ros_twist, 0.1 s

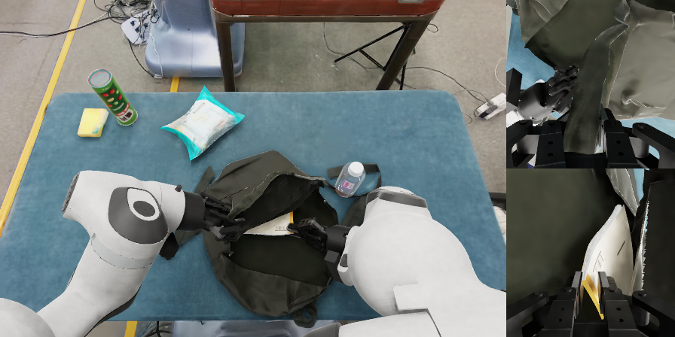R 374 -120 63, 35 75 -55, 43 39 81, 14. L 372 27 207, 3 -72 -69, 80 43 -42, 12. Camera 207 -12 867, 40 0 -92, -3 -100 -1

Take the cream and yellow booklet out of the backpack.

right_twist: {linear: {x: 0.000, y: 0.000, z: 0.000}, angular: {x: 0.00, y: 0.00, z: 0.00}}
right_gripper: {position: 0.000}
left_twist: {linear: {x: 0.000, y: 0.000, z: 0.000}, angular: {x: 0.00, y: 0.00, z: 0.00}}
left_gripper: {position: 0.000}
